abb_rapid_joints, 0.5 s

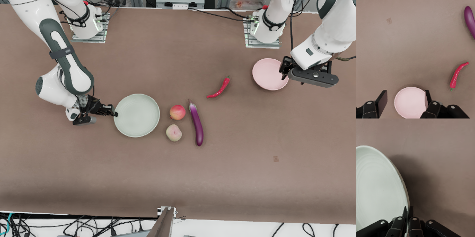R joints 14 25 2 -123 60 143 -34, 536 -284 63, 2 56 -83, -3 -83 -56, 5. L joints -2 -8 -9 -114 2 102 4, 498 431 380, -1 6 -100, -29 -96 -6, 63. Camera 879 29 1051, -32 0 -95, -2 100 0
T_ROB_R: MoveAbsJ [14.0,24.9,1.9,-122.9,59.7,143.4,-34.1], vmax, fine, tool0;
T_ROB_R: g_MoveTo 5.4;
T_ROB_L: MoveAbsJ [-2.4,-8.4,-8.6,-113.7,2.3,102.5,3.8], vmax, fine, tool0;
T_ROB_L: g_MoveTo 63.2;

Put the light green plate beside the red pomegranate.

T_ROB_R: MoveAbsJ [16.1,18.4,1.8,-129.0,58.4,144.1,-31.9], vmax, fine, tool0;
T_ROB_R: g_MoveTo 0.4;
T_ROB_L: MoveAbsJ [-5.1,-13.8,-11.0,-127.1,-0.6,111.8,1.9], vmax, fine, tool0;
T_ROB_L: g_MoveTo 63.0;
